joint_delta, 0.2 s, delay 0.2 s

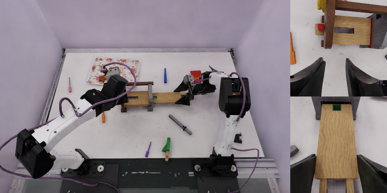R joints 0 124 79 -55 -76 -100, 366 -152 59, -3 97 -25, 100 3 1, 64. L joints -40 73 62 -38 -25 -40, 285 130 190, 74 -8 -67, 7 -98 20, 37. Camera -189 24 952, 53 -1 -85, 0 -100 0

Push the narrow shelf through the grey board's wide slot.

R500500500499500499459 L496542464546458543499
